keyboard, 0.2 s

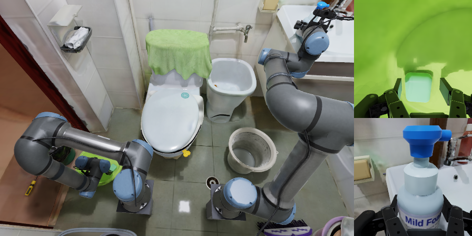R 673 482 908, 39 21 90, 91 5 -40, 65. L -488 1343 438, 21 97 16, -82 8 57, 63. Camera 1376, 1 83 56, 100 -2 0

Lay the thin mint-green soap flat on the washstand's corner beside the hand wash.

R> x39 L> d1 f6 w1
